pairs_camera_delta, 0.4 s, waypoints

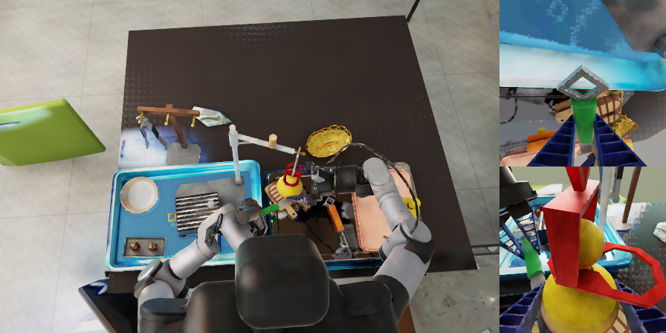R 134 65 1285, -95 11 30, 2 -92 39, 84. L 42 157 1277, 27 0 96, -39 -91 11, 22. Camera 1356, -1 -38 -92

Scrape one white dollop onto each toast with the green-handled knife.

R: position x=+0 y=+0 z=+0 rotation rx=+0.0 ry=+0.0 rz=+0.1 grip=-6 | L: position x=+3 y=-18 z=+1 rotation rx=+0.3 ry=-0.3 rz=+0.4 grip=-22
